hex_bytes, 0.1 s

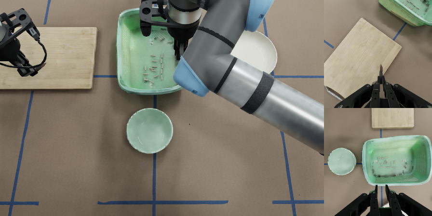R 54 639 399, 0 100 0, 1 0 100, 26. L -379 703 378, 10 99 0, 59 -6 -81, 11. Camera 796, 1 94 35, 100 -1 0

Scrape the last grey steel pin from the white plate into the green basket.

8008007FC800800800B3E8047A489C8137ED7E8FF4
